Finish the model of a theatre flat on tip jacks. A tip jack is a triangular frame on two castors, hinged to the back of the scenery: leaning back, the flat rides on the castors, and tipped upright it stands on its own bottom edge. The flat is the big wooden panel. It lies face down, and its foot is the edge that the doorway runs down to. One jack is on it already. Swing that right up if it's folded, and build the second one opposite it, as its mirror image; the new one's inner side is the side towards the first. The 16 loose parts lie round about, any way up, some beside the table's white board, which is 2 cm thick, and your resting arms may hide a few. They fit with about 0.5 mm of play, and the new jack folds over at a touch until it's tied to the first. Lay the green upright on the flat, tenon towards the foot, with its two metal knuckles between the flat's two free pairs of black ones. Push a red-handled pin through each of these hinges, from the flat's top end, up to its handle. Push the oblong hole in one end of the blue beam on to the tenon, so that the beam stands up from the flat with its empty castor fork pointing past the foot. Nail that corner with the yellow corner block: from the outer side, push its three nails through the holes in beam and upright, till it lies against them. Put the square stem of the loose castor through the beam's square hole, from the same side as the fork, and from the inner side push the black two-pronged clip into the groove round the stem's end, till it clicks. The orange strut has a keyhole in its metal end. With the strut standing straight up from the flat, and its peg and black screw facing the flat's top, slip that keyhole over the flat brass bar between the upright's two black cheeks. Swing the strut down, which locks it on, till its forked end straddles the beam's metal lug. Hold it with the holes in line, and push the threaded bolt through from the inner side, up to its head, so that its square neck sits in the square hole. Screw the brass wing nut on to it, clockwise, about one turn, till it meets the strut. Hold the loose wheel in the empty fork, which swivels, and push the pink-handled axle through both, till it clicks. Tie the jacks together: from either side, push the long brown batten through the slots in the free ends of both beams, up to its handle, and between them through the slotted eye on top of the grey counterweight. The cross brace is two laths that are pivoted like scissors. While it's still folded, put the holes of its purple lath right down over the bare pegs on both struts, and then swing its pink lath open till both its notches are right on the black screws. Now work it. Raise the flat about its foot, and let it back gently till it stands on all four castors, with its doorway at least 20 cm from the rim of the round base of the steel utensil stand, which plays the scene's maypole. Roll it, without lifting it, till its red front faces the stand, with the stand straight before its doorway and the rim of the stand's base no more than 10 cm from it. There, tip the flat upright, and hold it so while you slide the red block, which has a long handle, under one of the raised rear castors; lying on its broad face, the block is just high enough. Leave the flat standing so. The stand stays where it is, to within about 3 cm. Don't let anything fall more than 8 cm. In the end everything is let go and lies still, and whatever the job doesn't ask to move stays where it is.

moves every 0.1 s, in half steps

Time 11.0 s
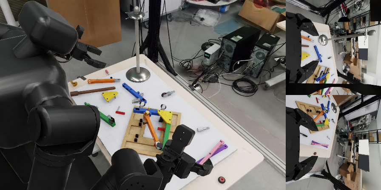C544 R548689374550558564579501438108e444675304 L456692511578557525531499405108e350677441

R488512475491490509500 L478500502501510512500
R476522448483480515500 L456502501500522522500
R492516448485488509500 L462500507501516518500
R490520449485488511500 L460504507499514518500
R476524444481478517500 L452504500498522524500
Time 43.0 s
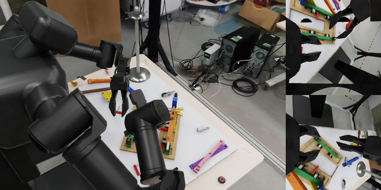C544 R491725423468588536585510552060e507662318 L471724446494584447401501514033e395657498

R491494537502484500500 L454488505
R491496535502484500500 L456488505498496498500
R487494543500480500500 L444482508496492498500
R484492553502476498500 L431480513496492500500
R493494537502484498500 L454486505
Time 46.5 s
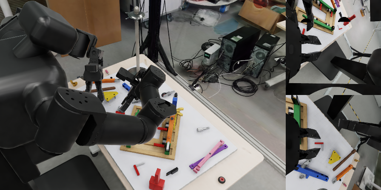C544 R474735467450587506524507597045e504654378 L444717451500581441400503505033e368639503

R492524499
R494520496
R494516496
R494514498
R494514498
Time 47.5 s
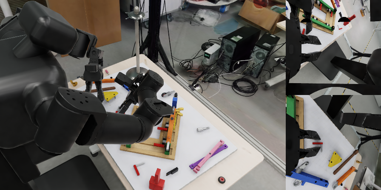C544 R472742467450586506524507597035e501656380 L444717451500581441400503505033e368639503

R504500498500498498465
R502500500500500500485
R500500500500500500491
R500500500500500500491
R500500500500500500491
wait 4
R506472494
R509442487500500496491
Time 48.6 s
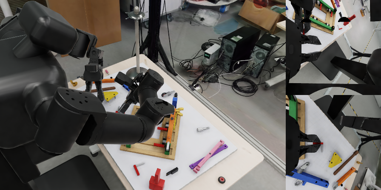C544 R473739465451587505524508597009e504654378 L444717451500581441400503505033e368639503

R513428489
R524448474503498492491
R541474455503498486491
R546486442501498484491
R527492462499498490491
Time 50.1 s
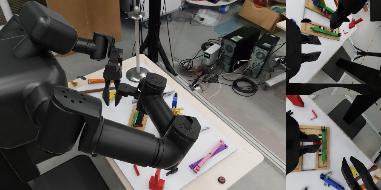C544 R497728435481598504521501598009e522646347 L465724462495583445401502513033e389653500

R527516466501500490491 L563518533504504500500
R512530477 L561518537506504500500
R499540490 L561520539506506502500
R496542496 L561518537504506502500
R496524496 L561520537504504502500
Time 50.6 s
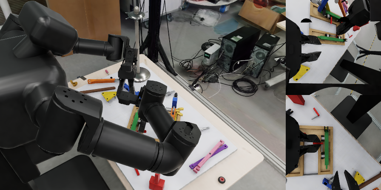C544 R500736431484599504521499598009e522648344 L481728470492585448402501518033e409656495

R498510496 L561520537506504502500
R498502500 L557518534506504502500
L534510525
L513520507
L502530496
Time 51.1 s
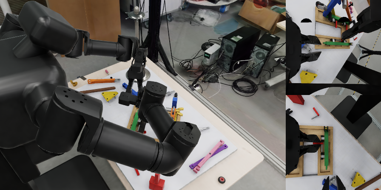C544 R499736431484599504521500598009e522648344 L490733475490587451402501520033e425655489

L503530488e521496488
L499526490e519494491
L500520496
L502514496
L502510496
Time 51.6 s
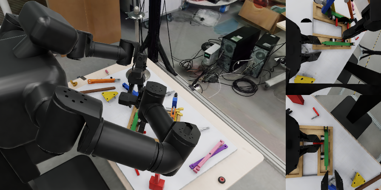C544 R499736431484599504521500598009e522648344 L490739472490586451402500520033e428655487

L500510498
L500512494
L498514494
L498512494
L498508496500502502467
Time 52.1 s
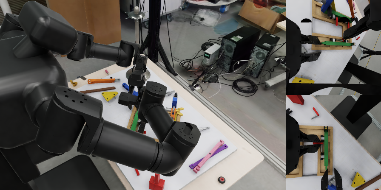C544 R499736431484599504521500598009e522648344 L490741471490586451402501520029e429656486

L498504498500502502467
L498502502502500500475
L500500504502500500485
L500500504502500500485
L500500504500500500485
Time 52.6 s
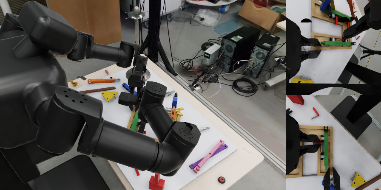C544 R499736431484599504521500598009e522648344 L490741471490586451402501521016e429656486

hold
hold
hold
hold
R500500504
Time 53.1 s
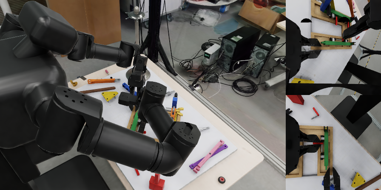C544 R499736431484599504521500598009e521648344 L490741471490586450402501521016e429656485

R502500506
R503500508
R503498510
R503496512
R503496512
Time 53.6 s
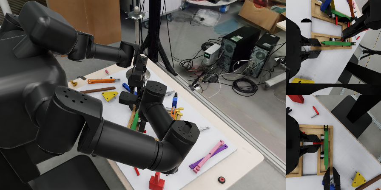C544 R500737433484599503521500598009e521648346 L490741471490586451402501521016e429656485

R505496514
R505496516
R505496518
R506496522
R506494520 L500500496
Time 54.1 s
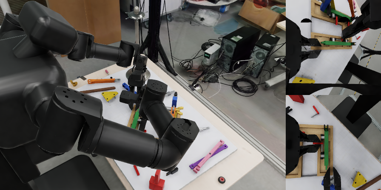C544 R500737434483599502521502598010e521648348 L490742472490587451402500521016e429656485

R505492518 L502500494
R505492516 L502500494
R505492516 L501500492
R505492516 L501500492
R505492516 L501500492
R505492516 L501500492
R505492516 L501500492
R505492516 L502500494
R505492516 L502500494
R505492516 L502500494
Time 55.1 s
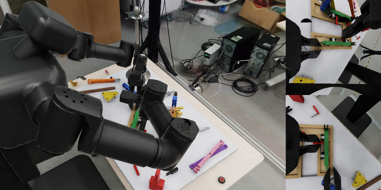C544 R500738434483599502521502598010e521648348 L490742472490587451402500521016e429656486

R503492516 L502500494
R505492516 L501500492
R503490514 L501500492
R503490512 L502500494
R503492508 L502500494
R500492502 L502500494
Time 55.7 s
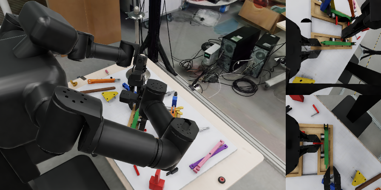C544 R500737435484599503521501598010e521648348 L490742472490587451402500521016e429656485

R500492500 L502500494
R500494500 L502500494
R500494498 L502500494
R498494498
R498496498
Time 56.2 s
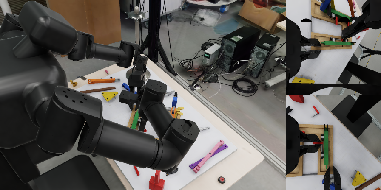C544 R500737434484599503521500598010e521648347 L490742471490587451402500521016e429656485

R498496498
R498496498
R498496498
R498496498
R498496498
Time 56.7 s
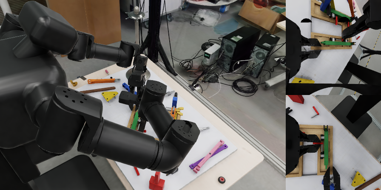C544 R499736433484599503521500598010e521648346 L490742471490587451402500521016e429656485

R498496498
R498498498500500498491
R500500500
R498502502
R500502502
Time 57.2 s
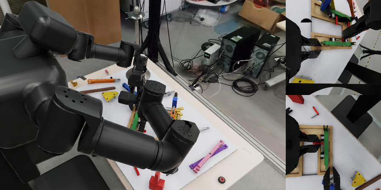C544 R499736433485599503522500598010e521648346 L490742471490587451402500521016e429656485

R502502502500500502491
R504500500500500506491
R504498502503500508491
R508494505
R506492506
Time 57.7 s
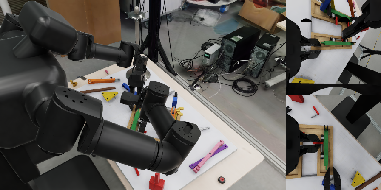C544 R500737432481598504521500598010e521648345 L490742471490587451402500521016e429656485

R500492506
R498492506500500496491
R500494506
R496496506
hold
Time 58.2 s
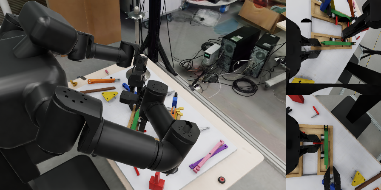C544 R500737433483598503521500598010e521648346 L490742471490586451402500521016e429656485

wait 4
R500500502
R501500508
R503500512
R503498512
R501498512
R501498512
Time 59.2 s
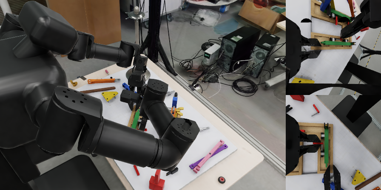C544 R500737435483599503521500598010e521648348 L490742471490586451402500521016e429656485

R501498512
R499498508
R498498504
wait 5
R498498504
R501498508
